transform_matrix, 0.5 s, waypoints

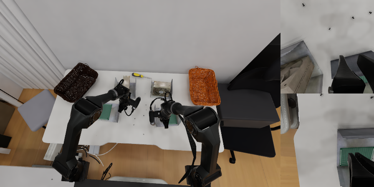R 291 -151 106, 0 -1 -100, 99 12 0, 5. L 374 91 97, 1 -1 -100, -93 37 -2, 29. Camera 0 -25 1021, 46 2 -89, 5 -100 0
right matrix: -0.119 0.993 -0.003 0.291 0.993 0.119 -0.006 -0.151 -0.006 -0.003 -1.000 0.106; gripper: 0.005
left matrix: -0.372 -0.928 0.015 0.374 -0.928 0.372 -0.006 0.091 0.000 -0.016 -1.000 0.097; gripper: 0.029

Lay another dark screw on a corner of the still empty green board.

right matrix: -0.121 0.993 0.006 0.298 0.993 0.121 -0.002 -0.184 -0.003 0.006 -1.000 0.059; gripper: 0.000
left matrix: -0.406 -0.914 0.007 0.389 -0.914 0.406 -0.003 0.049 -0.001 -0.008 -1.000 0.046; gripper: 0.030
